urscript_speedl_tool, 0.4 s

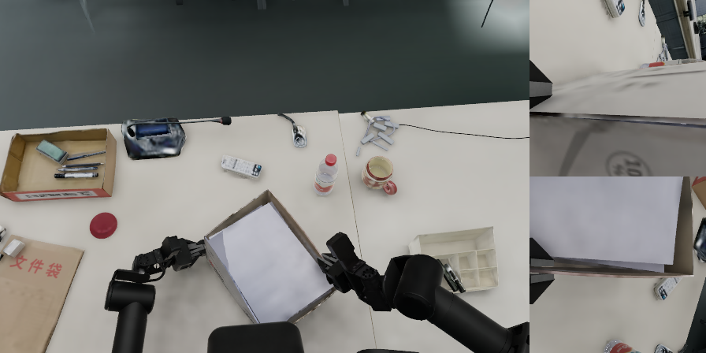R 139 1113 233, -43 78 46, 77 5 63, 7. L -187 1267 311, 83 42 37, 40 2 -92, 0. Camera 1325, -1 92 39, 100 2 0

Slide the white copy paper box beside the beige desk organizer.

speedl(in_tool([-0.004, 0.022, -0.004, 0.06, -0.01, -0.06]), a=5) # right
rq_move(248) # right
speedl(in_tool([0.002, 0.025, 0.006, 0.05, 0.08, -0.02]), a=5) # left
rq_move(255) # left
